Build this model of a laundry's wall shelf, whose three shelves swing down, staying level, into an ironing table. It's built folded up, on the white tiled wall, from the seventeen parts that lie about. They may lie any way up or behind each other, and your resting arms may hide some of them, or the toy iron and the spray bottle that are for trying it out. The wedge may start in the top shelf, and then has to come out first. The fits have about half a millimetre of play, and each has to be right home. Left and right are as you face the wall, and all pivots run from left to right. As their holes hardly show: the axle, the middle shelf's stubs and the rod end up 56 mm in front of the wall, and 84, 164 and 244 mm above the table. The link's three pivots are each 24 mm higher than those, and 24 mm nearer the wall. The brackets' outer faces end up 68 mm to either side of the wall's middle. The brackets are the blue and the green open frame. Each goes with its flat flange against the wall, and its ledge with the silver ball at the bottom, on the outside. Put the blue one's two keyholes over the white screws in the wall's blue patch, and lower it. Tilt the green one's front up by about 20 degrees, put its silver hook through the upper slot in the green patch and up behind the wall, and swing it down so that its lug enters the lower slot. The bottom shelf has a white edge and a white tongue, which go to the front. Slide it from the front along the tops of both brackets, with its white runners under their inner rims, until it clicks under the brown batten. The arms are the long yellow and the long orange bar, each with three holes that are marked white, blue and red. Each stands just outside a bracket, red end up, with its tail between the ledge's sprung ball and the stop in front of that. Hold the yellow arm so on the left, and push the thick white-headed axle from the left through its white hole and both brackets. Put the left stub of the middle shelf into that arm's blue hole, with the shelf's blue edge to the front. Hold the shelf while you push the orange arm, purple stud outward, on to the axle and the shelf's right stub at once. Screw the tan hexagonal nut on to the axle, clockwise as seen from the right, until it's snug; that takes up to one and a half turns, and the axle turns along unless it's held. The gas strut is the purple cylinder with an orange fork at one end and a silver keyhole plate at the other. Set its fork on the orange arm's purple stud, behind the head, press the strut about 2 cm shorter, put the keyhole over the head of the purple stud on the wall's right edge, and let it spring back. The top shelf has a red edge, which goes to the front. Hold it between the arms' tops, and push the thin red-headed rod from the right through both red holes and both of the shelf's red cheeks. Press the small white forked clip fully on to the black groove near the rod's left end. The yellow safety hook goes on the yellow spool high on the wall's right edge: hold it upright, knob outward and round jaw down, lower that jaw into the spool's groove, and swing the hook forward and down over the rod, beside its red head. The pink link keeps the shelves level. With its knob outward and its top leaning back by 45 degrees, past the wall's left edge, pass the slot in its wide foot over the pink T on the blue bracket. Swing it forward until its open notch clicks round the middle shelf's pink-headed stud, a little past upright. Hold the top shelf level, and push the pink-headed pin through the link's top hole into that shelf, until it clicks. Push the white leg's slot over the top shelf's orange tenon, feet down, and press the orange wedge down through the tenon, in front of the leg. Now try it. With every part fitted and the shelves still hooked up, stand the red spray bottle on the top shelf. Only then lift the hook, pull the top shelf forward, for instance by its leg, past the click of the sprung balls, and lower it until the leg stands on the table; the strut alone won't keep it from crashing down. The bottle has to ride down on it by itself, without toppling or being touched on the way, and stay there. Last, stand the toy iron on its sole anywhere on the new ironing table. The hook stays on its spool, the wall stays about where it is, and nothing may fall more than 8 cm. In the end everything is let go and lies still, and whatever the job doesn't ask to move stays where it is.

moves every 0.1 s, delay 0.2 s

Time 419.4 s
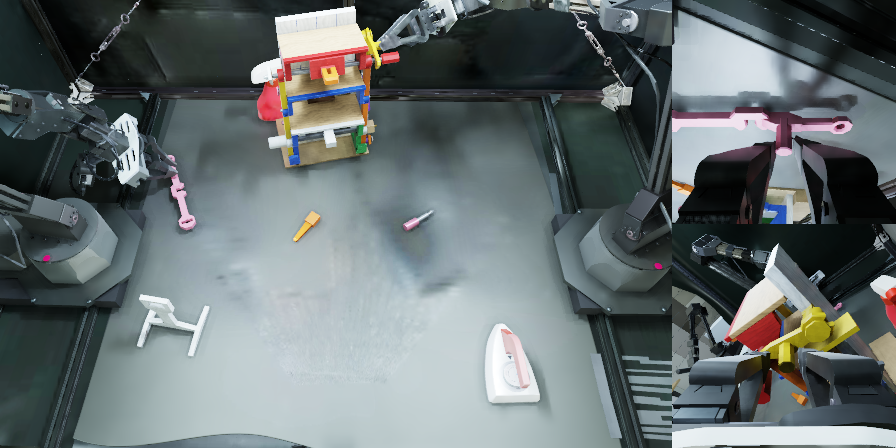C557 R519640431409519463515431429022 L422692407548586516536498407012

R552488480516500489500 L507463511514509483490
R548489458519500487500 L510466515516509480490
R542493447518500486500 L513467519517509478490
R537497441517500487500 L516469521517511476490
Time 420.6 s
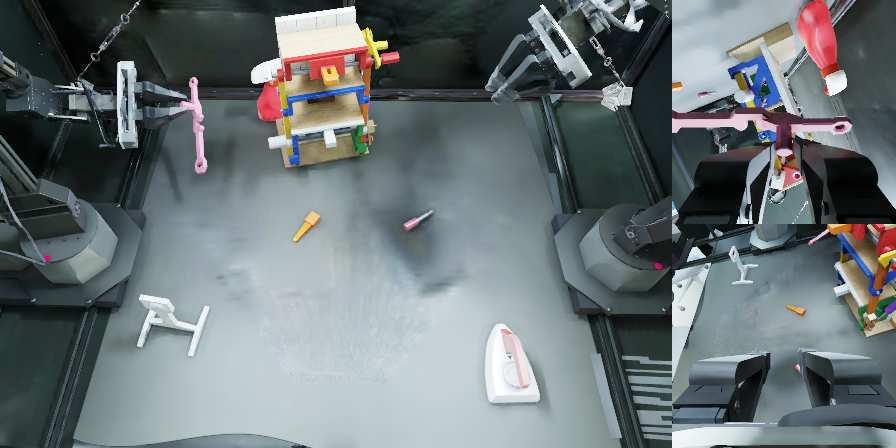C557 R556626383426566487497478403022 L435664423597517517509541409012

R517505457510499490500 L530479522521515474490
R513507469508499491500 L532481519520514475490
R509506476508499491500 L534483517519513476490
R505505485507500492500 L533485513516510481490
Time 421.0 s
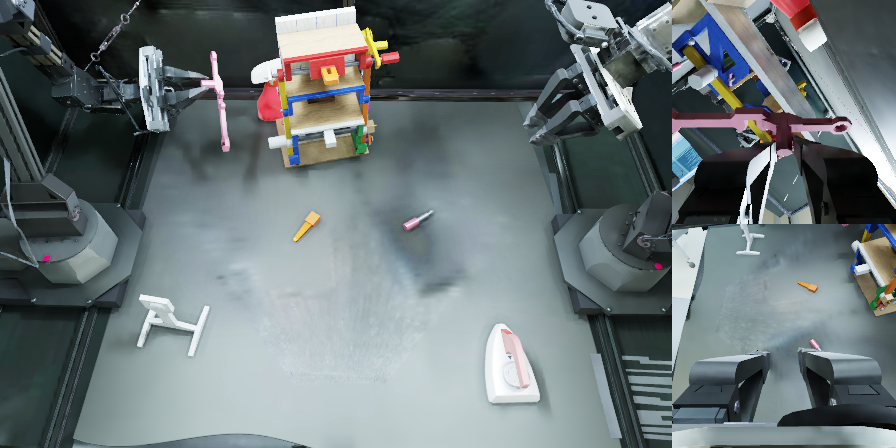C557 R564624363434575496497491400022 L444659431599485499509559419012

R503503487506499494500 L532487509513508485490
R499504495505500496500 L527489506508504491490
R495505500503501497500 L523490504505502495490
R493506503502501497500 L514490502504501498490
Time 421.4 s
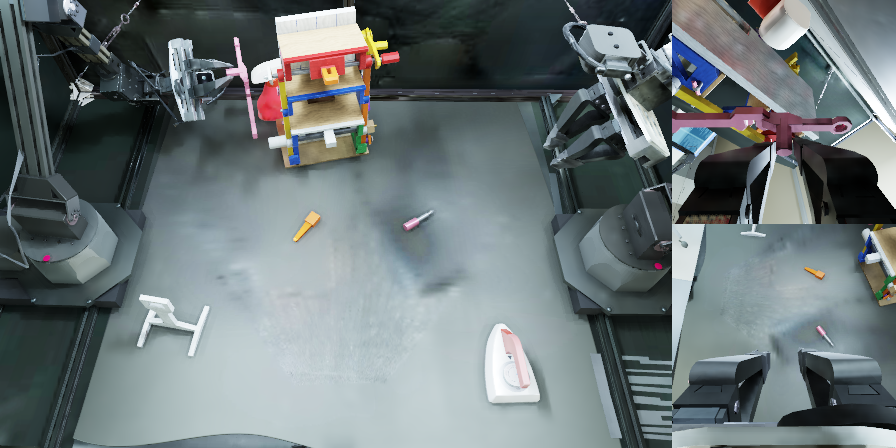C557 R568624355438579499498497400022 L455658436593466485513568427012

R492506504501502497500 L508490501503500498490
R492506504501502497500 L504491500503500498490
R492506503501501497500 L503491499503500498490
R494504503 L503490499503500498490
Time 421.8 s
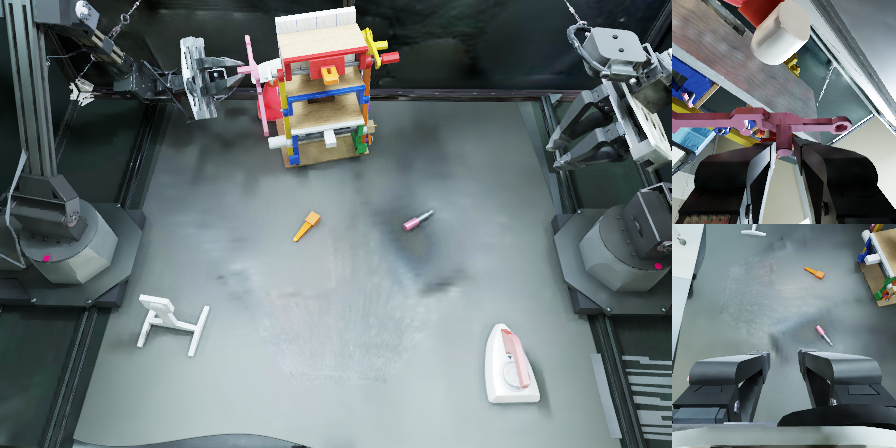C557 R568624355438579500498499400022 L459657437592465483513569429012

R496503502 L503490498503500498490
R498501502 L502491498
L501491498
L501493499
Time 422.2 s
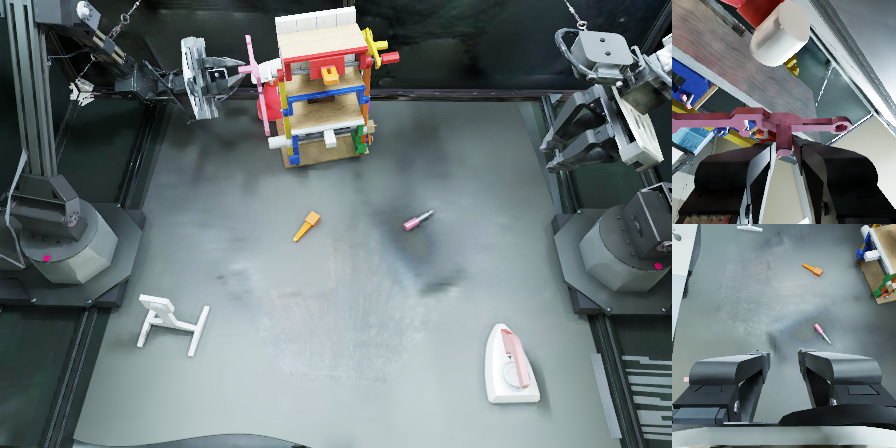C557 R567625355440580501497499400022 L459657437592464483514569429012

L500496500
hold
hold
hold
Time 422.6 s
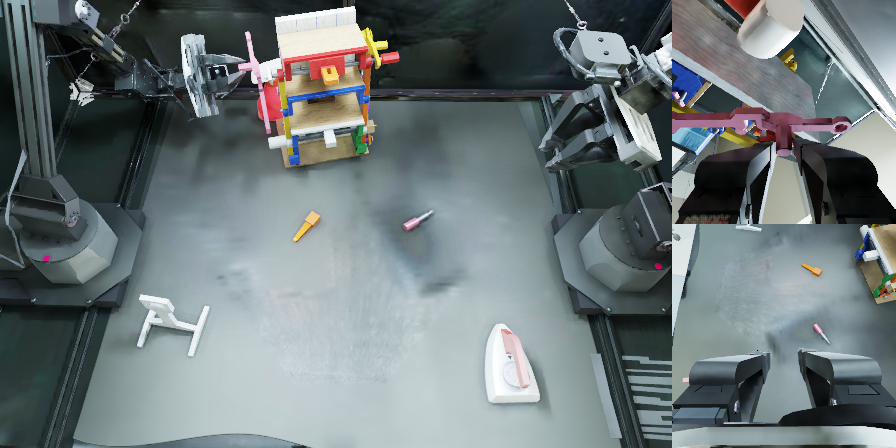C557 R566625356440580501497499400022 L459655436592464483514570430012

hold
L503500501
L506499501
L507499501
L508500502500501500490
L508500502
L508501502
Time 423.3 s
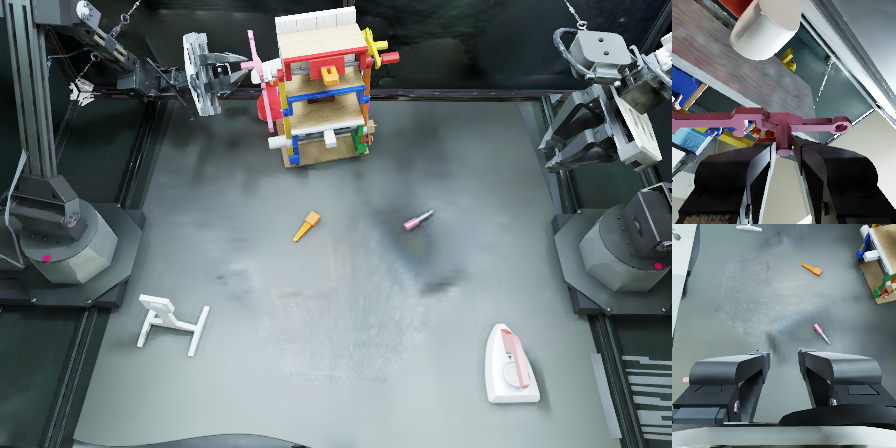C557 R566625356440580501497499400022 L461655437591463482515571431012

L505502501
L502503501
L501503501
L501503501
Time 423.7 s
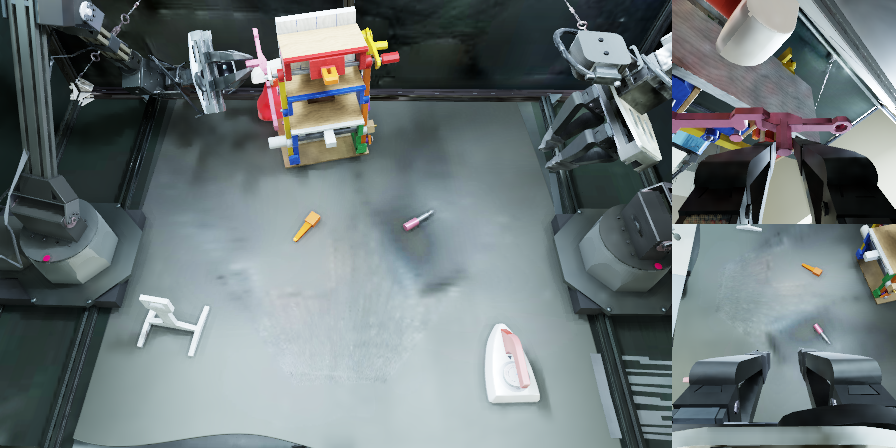C557 R566625356440580501497499400022 L463654437591463481515571432012

L501503501
L501503501
L501503501
L500503500
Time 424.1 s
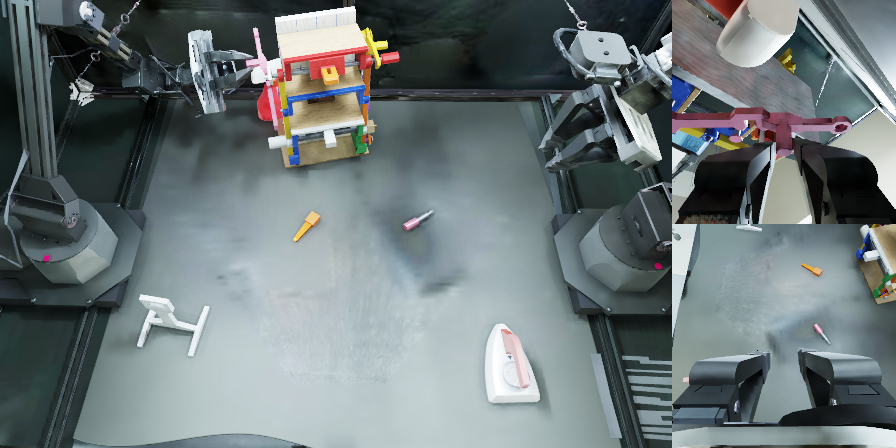C557 R566625356440580501497499400022 L463654437591463481515571431012

L500503500
hold
hold
hold
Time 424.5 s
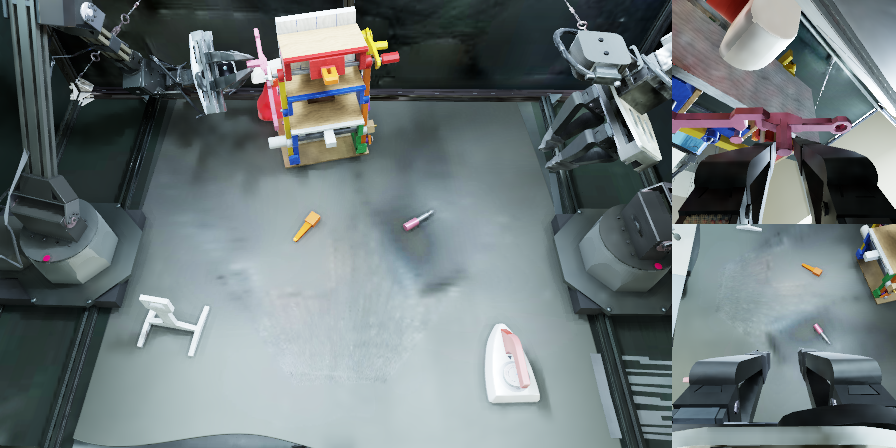C557 R566625356440580501497499400022 L463654437591463482514571431012

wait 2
L501500500
L503501501
L504501501
L505500502
L505499502
L505499502
L504500502
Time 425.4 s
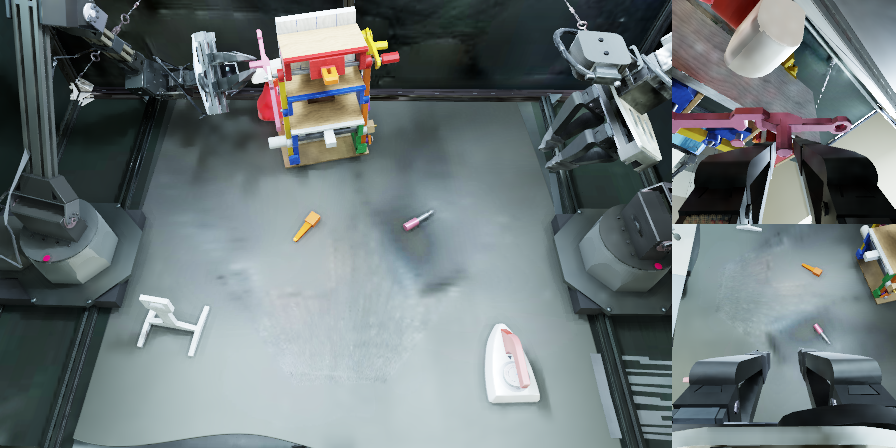C557 R566625356440580501497499400022 L465655437591464482514570430012

L505500501
L505499502
L505499502
L505500502
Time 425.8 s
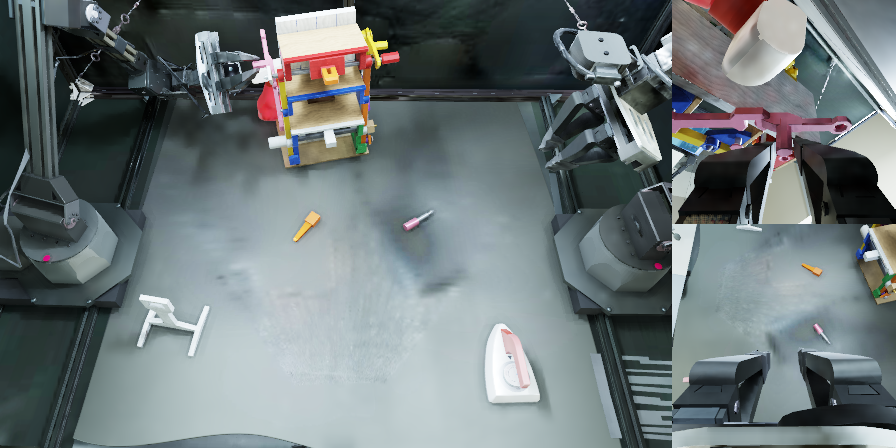C557 R566625356440580501497499400022 L466655438591464482514570430012

L505500502
L503500502
L502499501
hold
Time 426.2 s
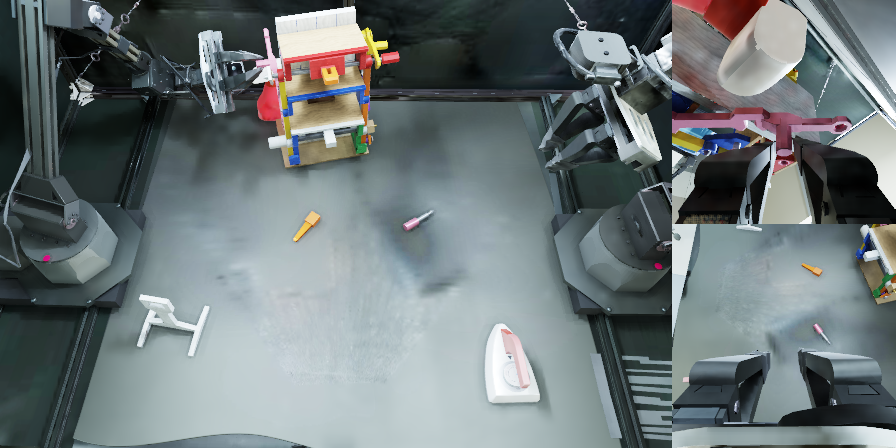C557 R566625356440580501497499400022 L468655438591463482514570430012

hold
L501496497506499501490
L502493493511498502490
L502489489516498503490
L502489487517498503490
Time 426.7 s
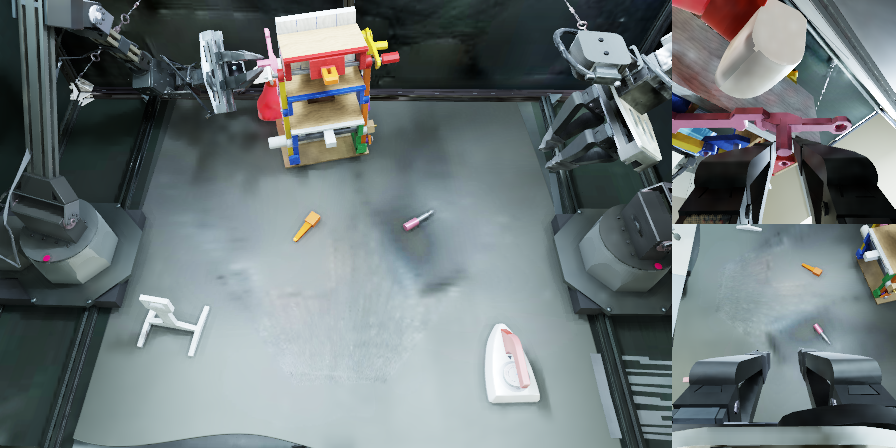C557 R566625356440580501497499400022 L468655438591464481514572432012

L501490487517499503490
L502490486517499503490
L502491486517499504490
L502491486517499504490
